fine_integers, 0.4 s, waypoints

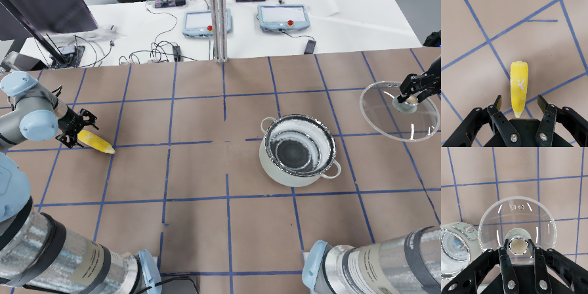R 545 -578 245, 0 0 -100, -6 -100 0, 46. L 561 544 73, -1 0 -100, 88 -47 -1, 85. Camera 160 -6 785, 42 3 -91, -3 -100 -5
54513,-57752,24501,-31375,910,-47,4573,56096,54413,7287,-26903,-16157,138,8480

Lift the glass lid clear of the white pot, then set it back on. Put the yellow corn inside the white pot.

54513,-57751,24501,-31388,913,-77,600,56037,54084,1686,-26982,-16026,126,7375
